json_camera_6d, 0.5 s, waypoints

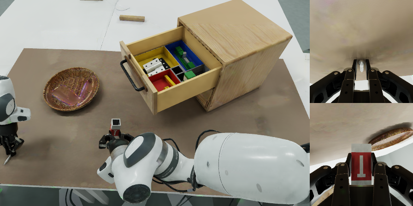R -158 120 814, -34 -31 89, -94 0 -35, 32. L -615 212 885, -18 88 44, 94 29 -20, 20. Camera 862, 0 -57 -82
{"right": {"position": [-0.158, 0.120, 0.814], "rotation": [-0.109, 0.951, 0.288, -0.935, 0.000, -0.354], "gripper": 0.032}, "left": {"position": [-0.615, 0.212, 0.885], "rotation": [0.303, -0.377, 0.875, 0.936, 0.289, -0.200], "gripper": 0.020}}

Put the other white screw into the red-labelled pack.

{"right": {"position": [-0.158, 0.120, 0.815], "rotation": [-0.112, 0.950, 0.290, -0.935, -0.002, -0.354], "gripper": 0.021}, "left": {"position": [-0.615, 0.212, 0.884], "rotation": [0.303, -0.378, 0.875, 0.938, 0.278, -0.205], "gripper": 0.001}}
